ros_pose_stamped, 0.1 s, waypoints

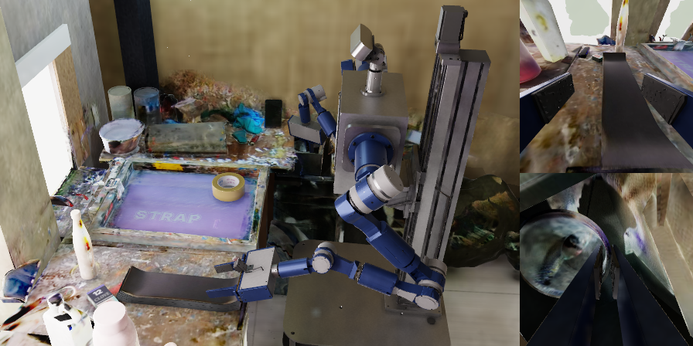R 190 -603 58, -12 -28 -95, -91 41 0, 8. L 389 395 236, 93 -2 -36, -1 -100 1, 86. Camera 110 1492 1367, 12 -82 -56, -99 -14 0
right_pose: {position: {x: 0.1901, y: -0.6031, z: 0.0577}, orientation: {x: 0.537, y: -0.829, z: 0.087, w: 0.130}}
right_gripper: {position: 0.0078}
left_pose: {position: {x: 0.3887, y: 0.3947, z: 0.2361}, orientation: {x: 0.824, y: -0.002, z: 0.566, w: 0.009}}
left_gripper: {position: 0.0860}

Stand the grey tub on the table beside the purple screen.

right_pose: {position: {x: 0.1883, y: -0.5849, z: 0.0606}, orientation: {x: 0.471, y: -0.868, z: 0.076, w: 0.137}}
right_gripper: {position: 0.0000}
left_pose: {position: {x: 0.3894, y: 0.3960, z: 0.2381}, orientation: {x: 0.823, y: -0.002, z: 0.567, w: 0.008}}
